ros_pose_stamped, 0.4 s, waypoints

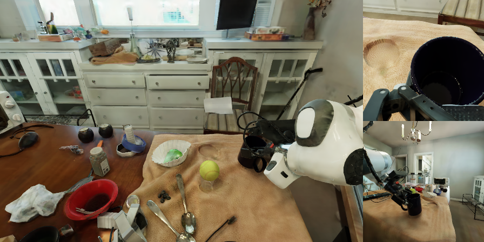R 428 -39 84, 58 -59 -56, -74 -67 -6, 83. Camera 382 530 511, 46 -73 -51, -85 -53 -1
pose: {position: {x: 0.4283, y: -0.0386, z: 0.0840}, orientation: {x: 0.801, y: -0.371, z: 0.440, w: 0.164}}
gripper: {position: 0.0825}

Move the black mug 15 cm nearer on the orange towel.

pose: {position: {x: 0.4309, y: -0.0379, z: 0.0805}, orientation: {x: 0.802, y: -0.371, z: 0.440, w: 0.164}}
gripper: {position: 0.0880}
